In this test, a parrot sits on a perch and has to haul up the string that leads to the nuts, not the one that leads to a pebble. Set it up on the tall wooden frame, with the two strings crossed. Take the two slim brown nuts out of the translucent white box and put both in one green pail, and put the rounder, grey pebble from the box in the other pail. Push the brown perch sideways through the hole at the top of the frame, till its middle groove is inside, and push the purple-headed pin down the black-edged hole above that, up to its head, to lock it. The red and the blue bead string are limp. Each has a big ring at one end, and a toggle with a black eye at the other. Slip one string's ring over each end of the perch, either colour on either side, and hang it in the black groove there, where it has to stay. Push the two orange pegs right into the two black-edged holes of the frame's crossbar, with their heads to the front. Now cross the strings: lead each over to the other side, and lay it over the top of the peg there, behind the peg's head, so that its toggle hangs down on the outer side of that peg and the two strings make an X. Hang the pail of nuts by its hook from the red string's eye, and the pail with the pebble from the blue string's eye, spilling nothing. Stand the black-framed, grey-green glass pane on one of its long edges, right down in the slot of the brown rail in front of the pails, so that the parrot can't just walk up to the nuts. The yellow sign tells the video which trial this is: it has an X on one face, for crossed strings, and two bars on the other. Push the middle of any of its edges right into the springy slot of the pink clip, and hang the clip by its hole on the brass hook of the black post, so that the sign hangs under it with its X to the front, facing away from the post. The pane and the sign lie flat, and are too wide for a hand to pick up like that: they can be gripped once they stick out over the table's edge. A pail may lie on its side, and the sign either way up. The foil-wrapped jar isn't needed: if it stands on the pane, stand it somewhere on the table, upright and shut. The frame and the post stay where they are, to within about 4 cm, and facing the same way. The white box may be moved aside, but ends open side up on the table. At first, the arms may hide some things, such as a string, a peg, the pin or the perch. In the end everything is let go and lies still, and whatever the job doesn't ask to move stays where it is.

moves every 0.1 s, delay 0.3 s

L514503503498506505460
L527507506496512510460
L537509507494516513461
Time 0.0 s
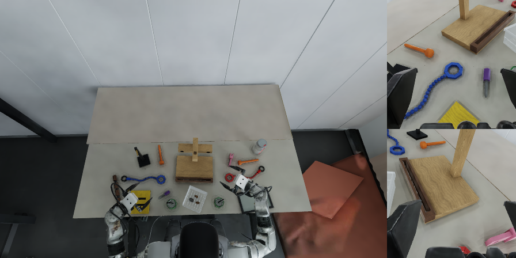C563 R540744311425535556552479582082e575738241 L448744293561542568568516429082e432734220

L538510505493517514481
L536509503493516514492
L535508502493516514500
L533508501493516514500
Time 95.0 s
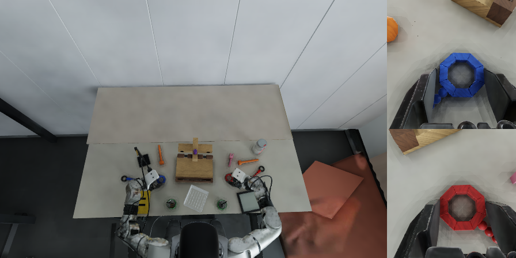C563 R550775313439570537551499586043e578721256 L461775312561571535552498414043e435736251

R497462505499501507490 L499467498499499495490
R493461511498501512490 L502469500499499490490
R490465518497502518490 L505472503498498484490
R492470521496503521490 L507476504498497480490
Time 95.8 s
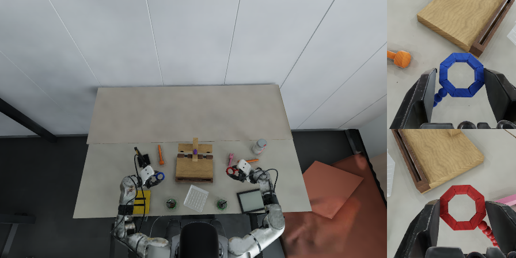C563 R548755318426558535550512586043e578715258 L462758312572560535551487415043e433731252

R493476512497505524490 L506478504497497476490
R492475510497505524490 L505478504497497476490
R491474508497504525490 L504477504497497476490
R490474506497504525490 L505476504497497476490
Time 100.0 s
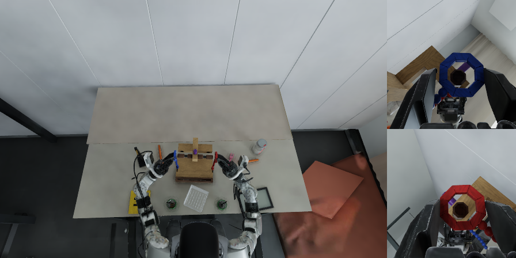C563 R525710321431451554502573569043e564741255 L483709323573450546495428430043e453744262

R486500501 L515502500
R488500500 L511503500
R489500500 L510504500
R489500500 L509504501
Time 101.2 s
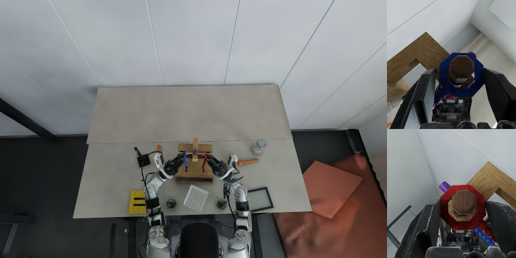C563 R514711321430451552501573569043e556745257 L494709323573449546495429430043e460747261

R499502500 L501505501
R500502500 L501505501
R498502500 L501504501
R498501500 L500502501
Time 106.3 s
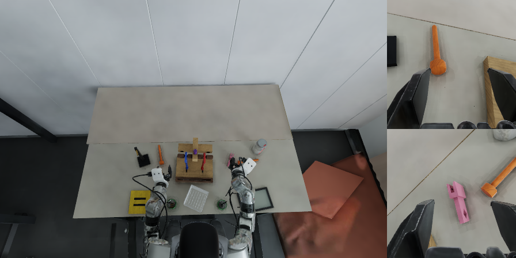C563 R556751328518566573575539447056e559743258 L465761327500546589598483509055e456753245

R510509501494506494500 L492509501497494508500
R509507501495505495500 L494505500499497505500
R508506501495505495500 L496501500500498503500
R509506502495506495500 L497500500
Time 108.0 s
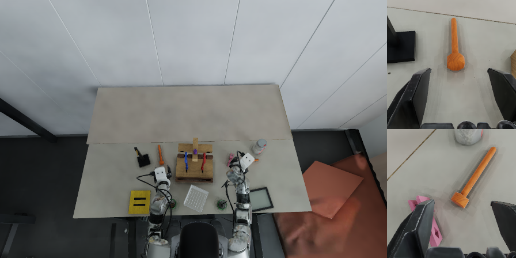C563 R564759330542574553568513428056e556739265 L462766327483549585598499520055e458753247

R502510503500500500490 L498506507500500500490
R504521506500500500490 L496512514500500500490
R505527508500500500494 L495516518500499500494
R505529506 L493516518
R503526505 L494514515
R502523504 L495513513
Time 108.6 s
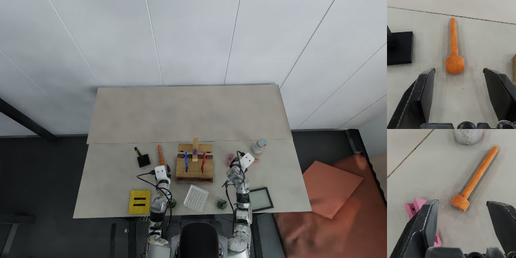C563 R565762331542573553568513428047e556739265 L461768330483549585598498520046e459753248

R502520502 L495511512
R502518501 L496511512
R503511495 L497507508
R504507489 L498503504
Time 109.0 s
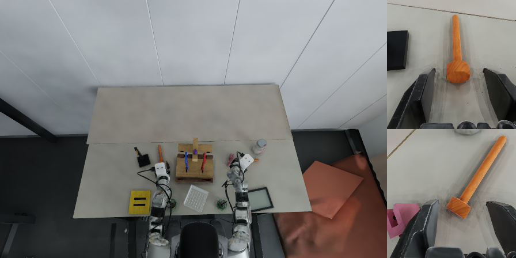C563 R566770333543574553568513428047e555739264 L460773335482549585598499521046e459752252

R504502486501499499500
R503499486502499498500
R504499486504499495500
R504499486505499492500
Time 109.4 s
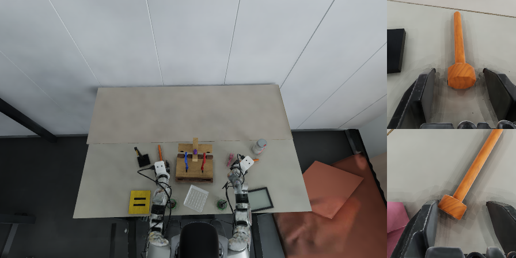C563 R568774331543573553568512427047e556741262 L459775337482550585598499521046e460751253

R506499487506500489500
R507500487505500488500
R509500487505500487500
R509499487506500487500
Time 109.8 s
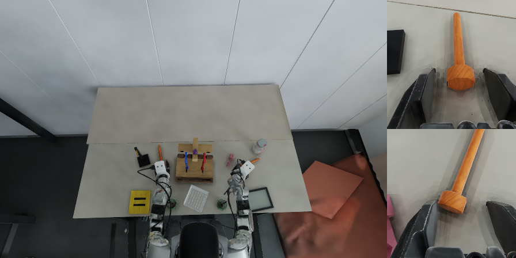C563 R570774326547568556569510428047e558745256 L459775338482549585598499521046e460751253

R509499488506500488500
R508498490505499490500
R505498494503499493500
R504498496503499494500
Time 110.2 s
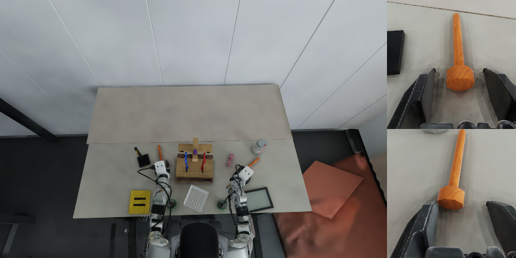C563 R573775321557557559570504428047e559748250 L459775338482549585598499521046e460751254

R504500495503499495500
R501501498502500496500
R498500501
R495501504
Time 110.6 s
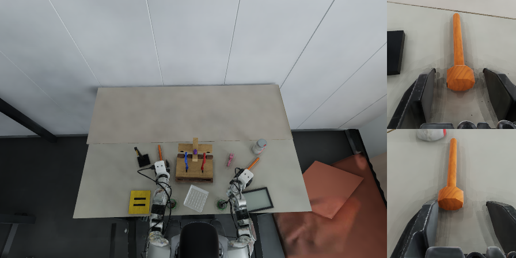C563 R575774319562549561571500429047e560749247 L459775338482549585598499521046e460751254

R497503501
R499503499
R500503498
R500502498
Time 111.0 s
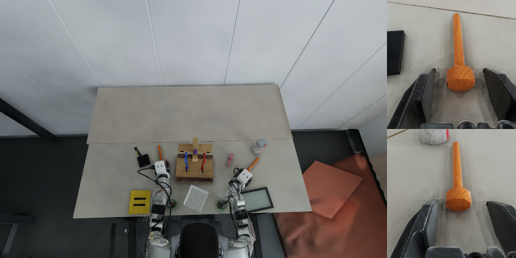C563 R574774321562547563571500430047e559749247 L459775338482549585598499521046e460751254

R500502498
R500502498
R500502499
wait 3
R502501502
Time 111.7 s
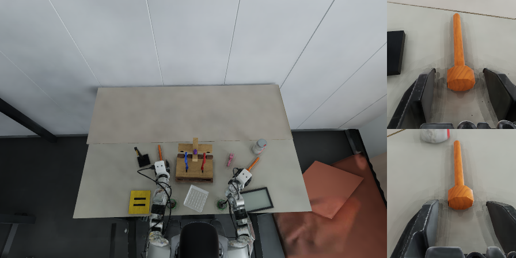C563 R573774320563547562571499429047e558749248 L459775338482549585598499521046e460751254

R504501505
R504500505
R504499507
R504499508
R504499507
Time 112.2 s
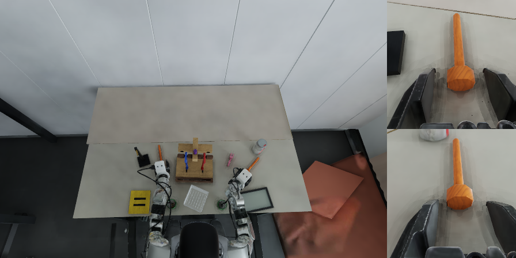C563 R574775321563547562571499429047e558749248 L459775338482549585598499521046e460751254

R503499504
R501499502
R501499502
hold
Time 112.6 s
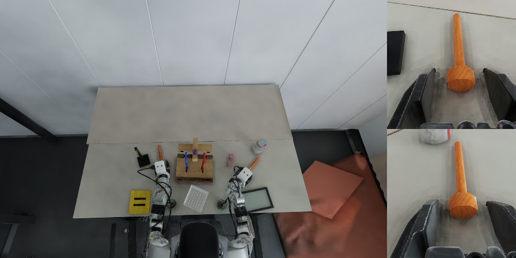C563 R575775323563547562570499429047e558748250 L459775338482549585598499521046e460751254

hold
hold
hold
R500499500500500500464 L500500500500500500464
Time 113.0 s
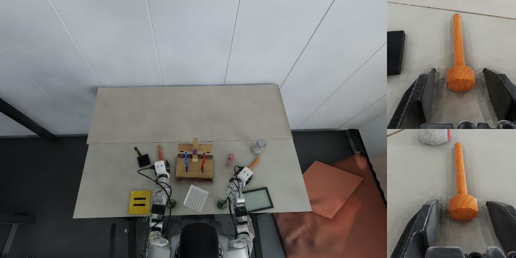C563 R575775323563547562570499429047e558748250 L459775338482549585598499521046e460751254

R500499500500500500464 L500500500500500500464
R500499500500500500476 L500500500500500500478
R500499500500500500488 L500501500500500500488
R499499500500500500488 L500500500500500500488
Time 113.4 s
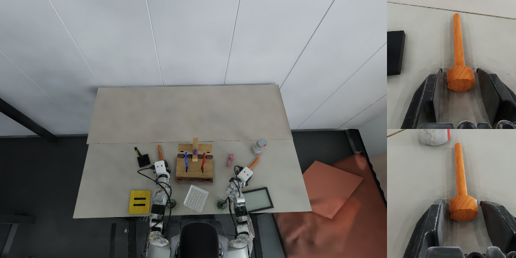C563 R575775323563547562570499429029e558748250 L459775338482549585598499521028e460751254

R499500500500500500488 L500500500500500500488
R498491498 L501491497
R496482497 L501481494
R494472495 L502471491
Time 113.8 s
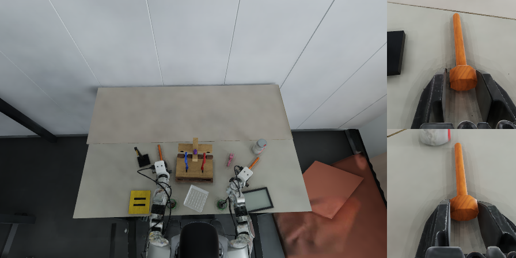C563 R575775323563547562571499429023e558748250 L459775338482549585598499521023e460751254

R493470493 L502468489
R493475490501495501490 L500474478503504499490
R492482488502491502490 L498481467507507500490
R493488488502489502490 L498485465510508501490
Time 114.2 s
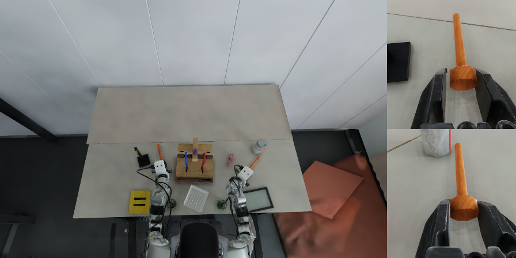C563 R574768322563546562570499429023e560747249 L459768336482548586598500521023e458751252

R491489489502487503490 L501482466513510500490
R492490488503485503490 L500481465515511499490
R492491488503485503490 L499481464514511499490
R491490488504485503490 L500478465515512498490
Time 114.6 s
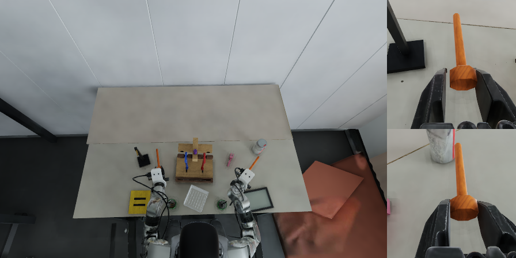C563 R572762319557546569577501436023e564746245 L458763325487543589599500514023e454753242

R490489487504484503490 L499477465515512498490
R493490488503486503490 L498480470513510498490
R492489487504484503490 L500476470512512498490
R491488485504483503490 L502475468511515497490
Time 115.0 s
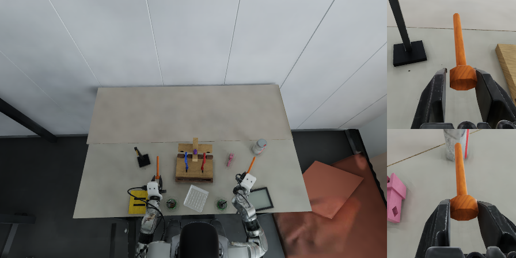C563 R570759314542545579587504451023e570744237 L458759312501531595600497500023e449751225

R495490488503487503490 L501481475508512497490
R493486489505486503490 L503479477507514495490
R493487486505484504490 L505478475505517494490
R492485482505480503490 L507476473502520493490
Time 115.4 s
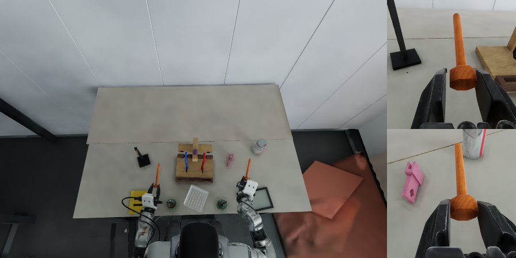C563 R567756309524543587595508470023e574740228 L458753302517519597598495484023e447745212

R492482483506479504490 L510472478501521492490
R492481483506479503490 L513472483498521492490
R492481482507480503490 L515475486495520492490
R492481482507479503490 L520476490492520492490
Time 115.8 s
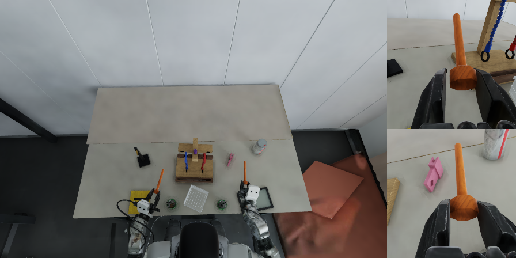C563 R563753303503540591599512491023e577734220 L461746294539512591592490462023e444739207

R493481482507479503490 L524477492490519492490
R499487489505487501490 L529481497488516492490
R504493496502496500490 L533483501487513491490
R506498500 L526489502488509493490
